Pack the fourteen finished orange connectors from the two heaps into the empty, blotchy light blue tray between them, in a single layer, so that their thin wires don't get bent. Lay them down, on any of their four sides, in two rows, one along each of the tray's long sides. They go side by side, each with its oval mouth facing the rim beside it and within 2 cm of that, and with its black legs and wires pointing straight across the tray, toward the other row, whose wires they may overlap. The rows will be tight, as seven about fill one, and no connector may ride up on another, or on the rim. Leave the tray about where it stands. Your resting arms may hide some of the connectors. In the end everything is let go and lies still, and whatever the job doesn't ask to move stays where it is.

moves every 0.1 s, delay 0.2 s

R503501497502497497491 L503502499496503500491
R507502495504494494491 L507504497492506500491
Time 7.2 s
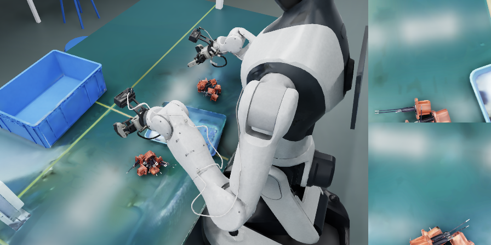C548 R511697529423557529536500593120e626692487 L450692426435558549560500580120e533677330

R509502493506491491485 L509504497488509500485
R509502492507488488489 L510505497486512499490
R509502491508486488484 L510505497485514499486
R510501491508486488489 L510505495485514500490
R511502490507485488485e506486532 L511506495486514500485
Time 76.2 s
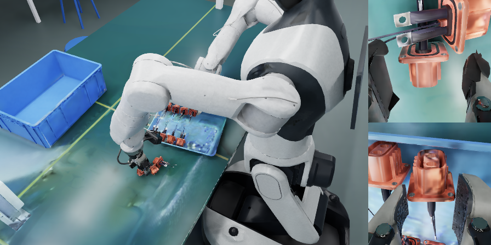C548 R513734478480598503593520469038e572637531 L461739398508600502575495434057e482605375

L501499503
L501500503
hold
hold
hold
R501500500500500499514 L500500500501500500469
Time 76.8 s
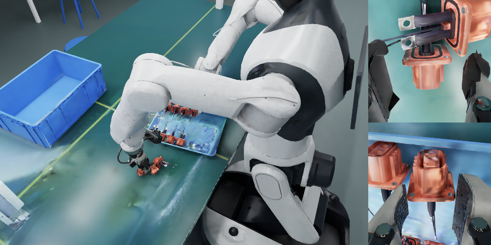C548 R513735479480598503593520469038e572637531 L461738399508600503575496434057e482605375

R501500500500500499506 L500500500501500500469
L501500499500500500480
L500500499500500500489
L500500499500500500489
L500500499500500500489
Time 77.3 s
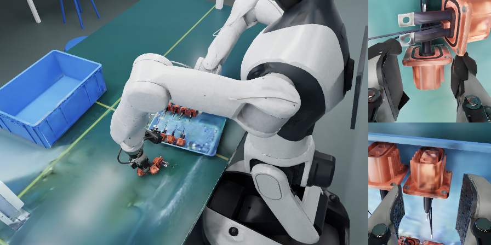C548 R513735478480598503593519469044e572637531 L461738399508600503575496434038e482604374

hold
R500493500 L499490499
R500485500 L499481499
R498473500500500501510 L497468500
R498466501500500501510 L497460499
R498477500500500501507 L496473500
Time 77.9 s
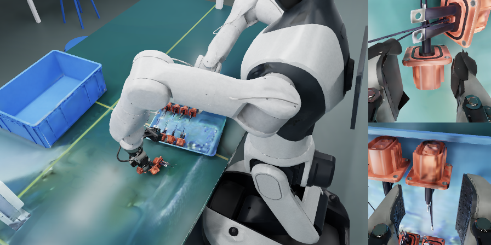C548 R513731478481598503593519469045e572635531 L462733398508600503575496434038e483601373

R498491500 L498490500e502494492
L501499498e499501494
hold
hold
hold
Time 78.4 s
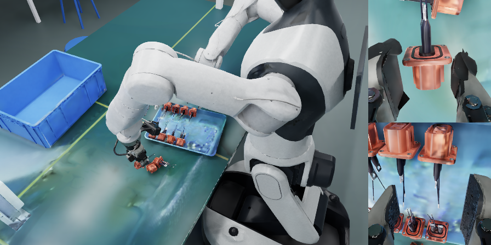C548 R513724478481598503593519469053e573632533 L460725398507600503575497434038e485594370

hold
hold
hold
hold
R503499515501497499500 L513500507503498500490
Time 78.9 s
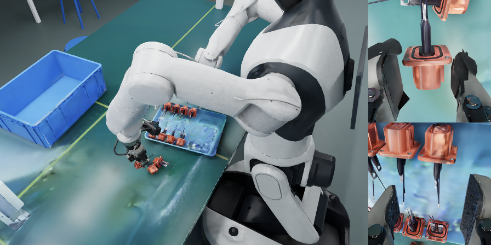C548 R513724478480598503593519469053e574631533 L461725398508600503575496434038e485594369

R505498529501495497500 L526500514507496501490
R503499528501496498500 L525500513506496500490
R502498528502495497507 L525499513507495500490
R505498531502491495507 L528499517509494501490
R504498538503490495505 L535499517510493501490
R503499528502494497500e512499506 L524499512507495500490e500503482
